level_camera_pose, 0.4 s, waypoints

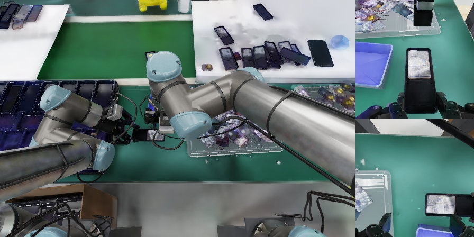R -38 640 299, -2 100 1, -100 -2 -1, 87. L -167 709 300, 58 82 -1, 0 -1 -100, 52. Camera 756, -1 89 46, 100 1 0
R491660325498600501400498499087 L458677325558582499500499400052

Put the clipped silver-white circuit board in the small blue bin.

R479678324500600500400500500087 L458682324558581500501499400012
